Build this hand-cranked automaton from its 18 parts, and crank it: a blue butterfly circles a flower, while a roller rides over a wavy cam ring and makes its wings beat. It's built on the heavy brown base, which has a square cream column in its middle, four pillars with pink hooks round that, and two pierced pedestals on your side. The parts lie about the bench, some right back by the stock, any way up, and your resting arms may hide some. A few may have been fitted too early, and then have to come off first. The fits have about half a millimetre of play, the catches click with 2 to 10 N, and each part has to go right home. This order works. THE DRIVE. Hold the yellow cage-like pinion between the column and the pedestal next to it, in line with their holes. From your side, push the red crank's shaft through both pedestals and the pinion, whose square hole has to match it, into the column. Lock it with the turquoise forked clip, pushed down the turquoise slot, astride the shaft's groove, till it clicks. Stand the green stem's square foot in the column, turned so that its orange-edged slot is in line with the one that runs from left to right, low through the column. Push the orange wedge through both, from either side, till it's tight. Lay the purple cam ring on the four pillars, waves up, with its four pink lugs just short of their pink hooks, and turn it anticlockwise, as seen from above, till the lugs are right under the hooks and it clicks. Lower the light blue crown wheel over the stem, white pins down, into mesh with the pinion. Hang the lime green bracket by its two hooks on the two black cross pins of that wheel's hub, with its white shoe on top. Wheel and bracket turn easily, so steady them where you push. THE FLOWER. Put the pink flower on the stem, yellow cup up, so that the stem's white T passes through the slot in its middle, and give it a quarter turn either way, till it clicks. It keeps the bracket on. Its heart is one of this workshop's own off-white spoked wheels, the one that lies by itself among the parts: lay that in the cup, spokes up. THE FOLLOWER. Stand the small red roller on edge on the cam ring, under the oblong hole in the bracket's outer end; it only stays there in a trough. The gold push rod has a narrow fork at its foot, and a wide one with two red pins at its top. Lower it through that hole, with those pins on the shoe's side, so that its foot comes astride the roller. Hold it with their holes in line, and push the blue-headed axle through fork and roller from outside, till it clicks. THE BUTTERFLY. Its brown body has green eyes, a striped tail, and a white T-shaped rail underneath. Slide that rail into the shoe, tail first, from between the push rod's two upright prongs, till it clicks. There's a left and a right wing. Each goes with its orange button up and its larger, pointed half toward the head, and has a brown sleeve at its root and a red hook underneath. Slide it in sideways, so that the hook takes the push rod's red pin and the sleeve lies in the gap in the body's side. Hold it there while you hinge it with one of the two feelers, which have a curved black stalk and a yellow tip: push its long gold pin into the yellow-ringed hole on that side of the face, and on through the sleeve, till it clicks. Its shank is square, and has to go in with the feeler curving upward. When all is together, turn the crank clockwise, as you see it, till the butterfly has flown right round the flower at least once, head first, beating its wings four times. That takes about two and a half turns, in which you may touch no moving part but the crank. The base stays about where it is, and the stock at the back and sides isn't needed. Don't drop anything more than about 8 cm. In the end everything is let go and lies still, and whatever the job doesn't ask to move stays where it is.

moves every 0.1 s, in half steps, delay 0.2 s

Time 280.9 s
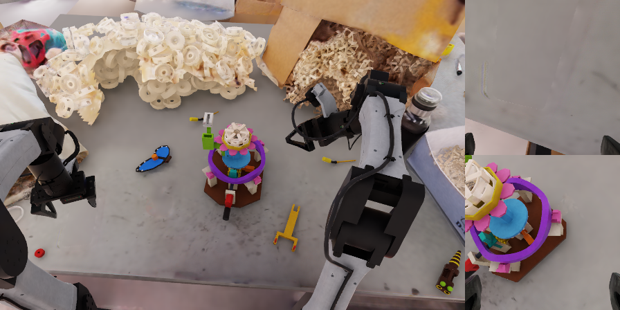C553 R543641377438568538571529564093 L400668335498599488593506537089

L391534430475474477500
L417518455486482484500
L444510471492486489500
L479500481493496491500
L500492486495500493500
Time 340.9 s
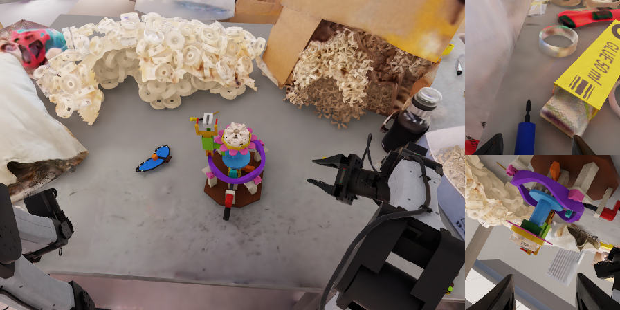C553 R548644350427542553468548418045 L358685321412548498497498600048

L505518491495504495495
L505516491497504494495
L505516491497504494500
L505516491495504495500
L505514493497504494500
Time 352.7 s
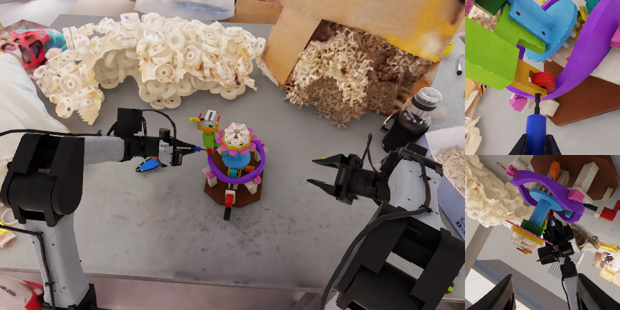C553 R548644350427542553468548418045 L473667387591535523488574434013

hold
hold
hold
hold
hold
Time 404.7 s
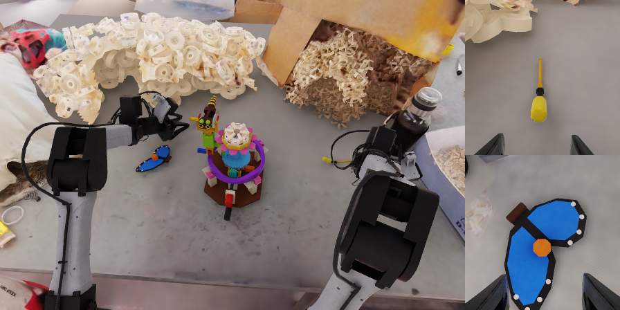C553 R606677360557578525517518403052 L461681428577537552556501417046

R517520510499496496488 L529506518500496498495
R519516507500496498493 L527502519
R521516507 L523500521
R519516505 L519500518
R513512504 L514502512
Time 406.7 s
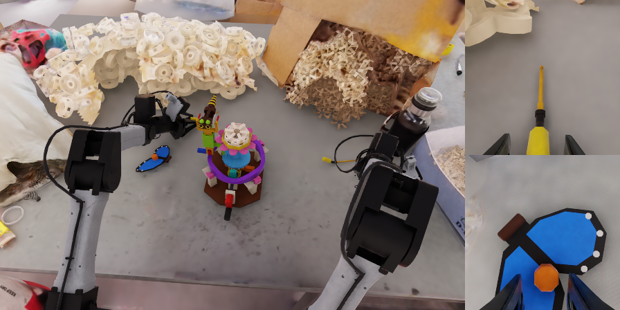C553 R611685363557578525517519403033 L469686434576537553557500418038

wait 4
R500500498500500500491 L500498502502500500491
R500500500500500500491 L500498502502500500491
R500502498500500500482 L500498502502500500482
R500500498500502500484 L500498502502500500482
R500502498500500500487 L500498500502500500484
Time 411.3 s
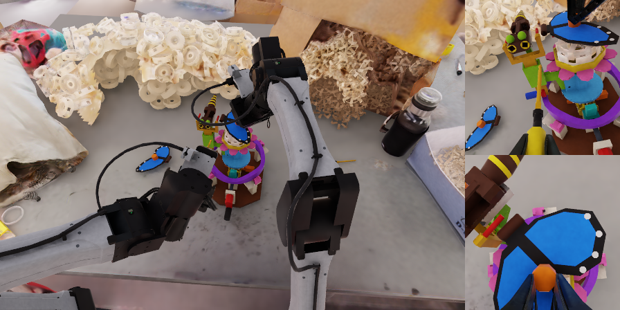C553 R506636384465585539585511552016 L482635348516539591593525473012

R482466488507496507490 L489480510506494499490
R482466488507496507490 L489478508506494499490
R482466488507496507490 L489476508506494497490
R484468490507496505490 L489478508506494499490
R489472491507496505490 L489478508506494499490
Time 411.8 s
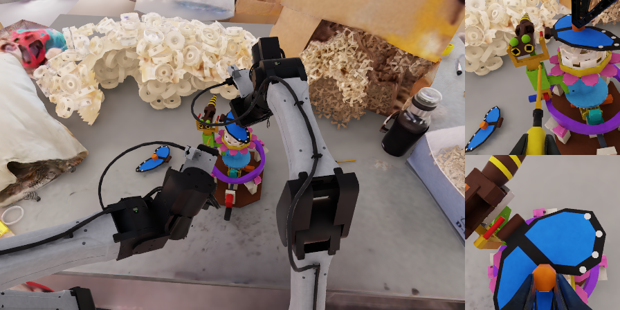C553 R505636384465585539585511552016 L482635349514538591593526475012

R491480493505498503490 L491480505504494499490
R496494499 L492484503
R500506502 L494490501
R502512502 L494498499
R502512502 L496502499
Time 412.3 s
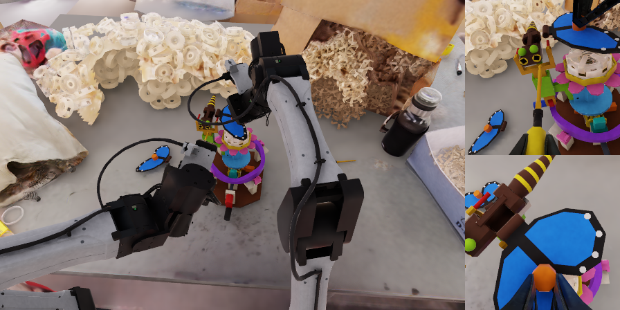C553 R503630383462582542583511555016 L481632350512536593594525478012

R502510502 L497502496
R502508502 L497502496
R503506504
R503506504
R502506502
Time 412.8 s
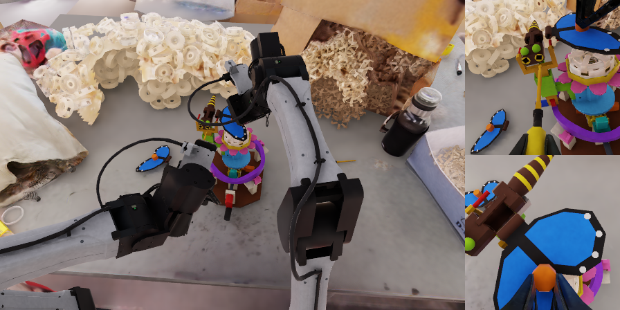C553 R503631383462582542583511555016 L481632350511536593594526479012

R502506502
R502506502
R502506502
R502506502
R502506502
R502506502
R502504502
R502504502
R502504502
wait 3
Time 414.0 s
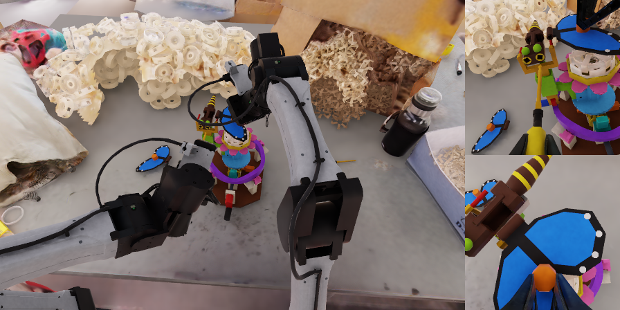C553 R503632383462583541583511554016 L481632350511536593594526479012

hold
R498500500 L501500504
R496502501498498500490 L501500506
R494506499 L503498508
R492508499 L504498512500498500490
R490506497 L506498513
R490506497 L508496513
R490506497 L508502511
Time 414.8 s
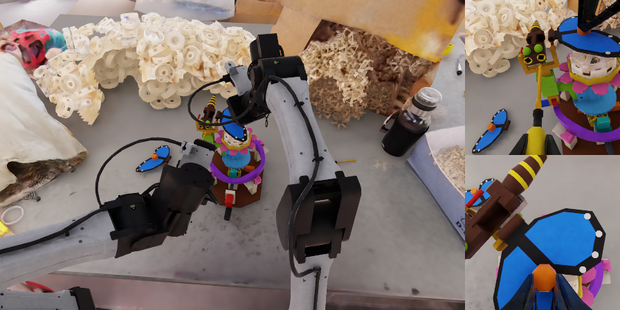C553 R503633383462583541583511554016 L480632350510536593594526479012

R492506497 L507504509
R492504497 L505506509
R494504497 L505506507
R494502499 L505506507
L507506505
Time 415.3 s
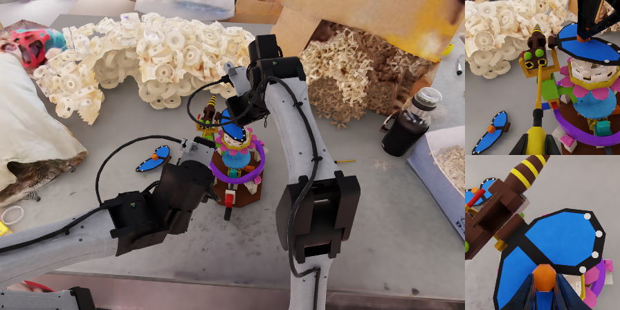C553 R502633383462583540583511554016 L481631351510536593595526480012

R498496500 L505502503
R500496498 L505498503
R500496498 L502498502
L502498502
R500496498
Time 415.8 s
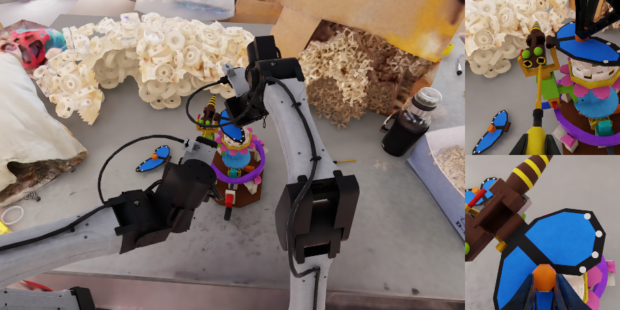C553 R502634383462583540583511555016 L481632352509536593594527480012

R500496498
hold
hold
hold
hold
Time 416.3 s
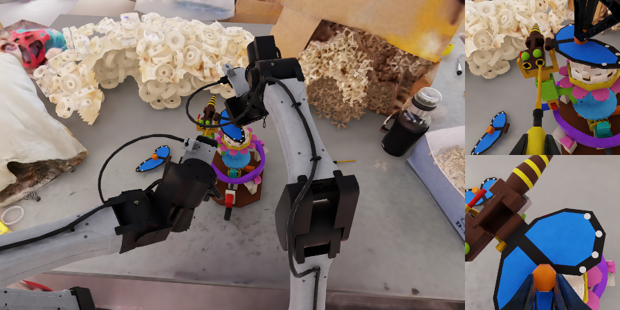C553 R502634383462583540583511555016 L481631352510536593594526480012

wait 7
R498496498
R495494497500498500490
R492494499
R488494500500496500490
R486494502
R489498506
R491502509502498502490
R487504512
R490504514
R490504514
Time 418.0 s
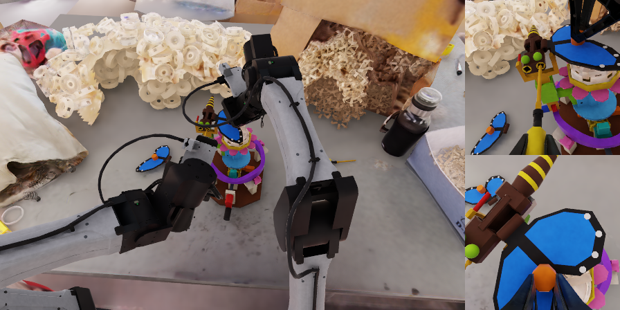C553 R500633382462584539582511556016 L481631352510536593594526480012

R490504514
R490504514
R490504514
R490504514
R490504514
R491504511
R493502507
R497500505
hold
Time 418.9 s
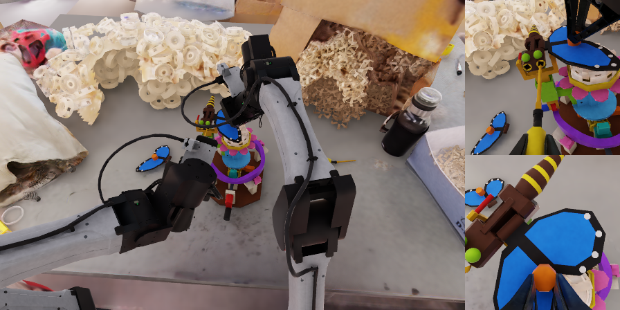C553 R499633383462583540582511556016 L481631352510536593594526480012

hold
hold
hold
hold
hold
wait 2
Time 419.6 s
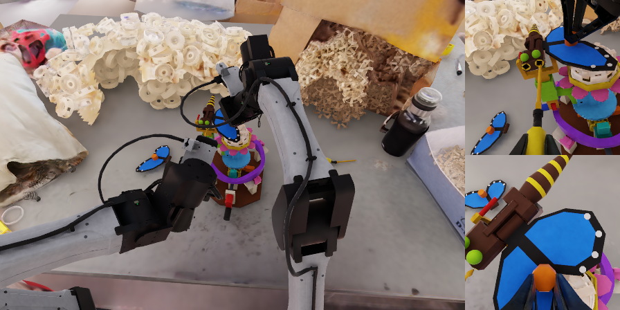C553 R499633383461583540582511557016 L481632352510536593594526480012

hold
L501500504
L501500506500498500490
L501500508
L503498508
L505494509
L508492511502498498490
L510490513
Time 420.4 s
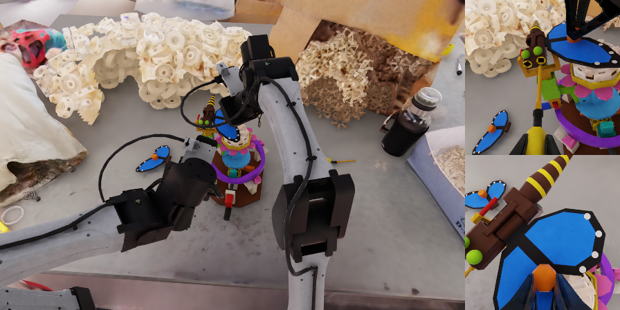C553 R499633383461583540582511557016 L481633353509537593594527481012

L510488511
L509482509
L509476507503500494490
L509476505503500494490
L509478505503500495490
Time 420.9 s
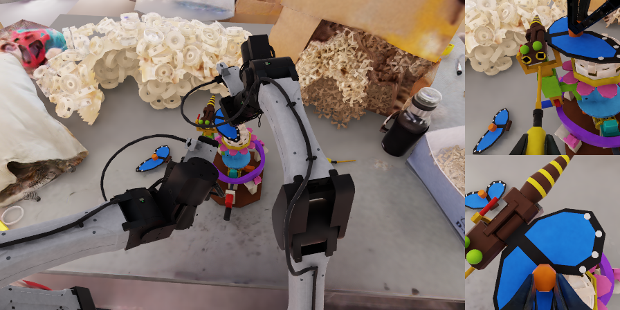C553 R499633384461583540582511557016 L481634354507538592594528481012

L509478505503500495490
L509482505
L506484503
L504486501
L502486502
L502486502
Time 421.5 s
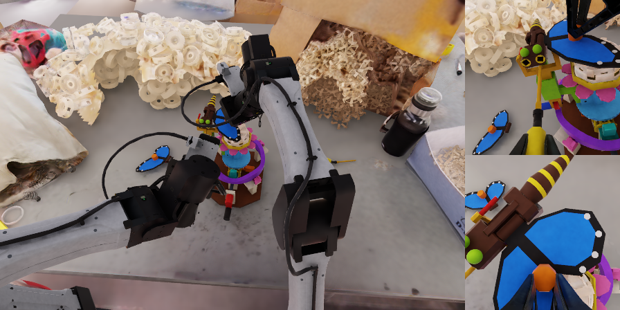C553 R499633384461583540582511556016 L481633354507538592594528481012

L502486502
L502488502
L502488502503498495490
L502488502
L502488502
L502490502
L500490502
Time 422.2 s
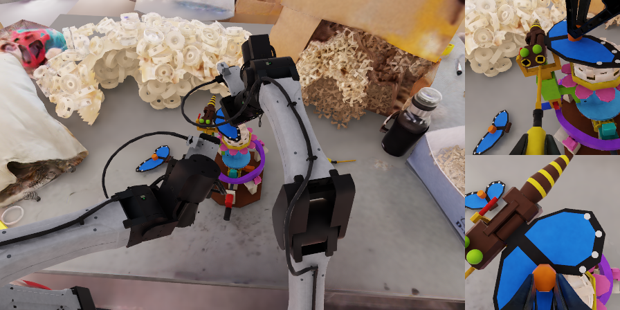C553 R499633384461583540582511556016 L482633354507538592594528481012

L500490502
L500490502
L500490502
L500490502
L499492504
L499492504
L498492502
L501518494496502503490
L500544488489506512490
L498540484491506509490
L496538482493506509490
L495534480493506507490
L493530479495506507490
L493526481495506505490
L492522483495506505490
L490512487498504502490
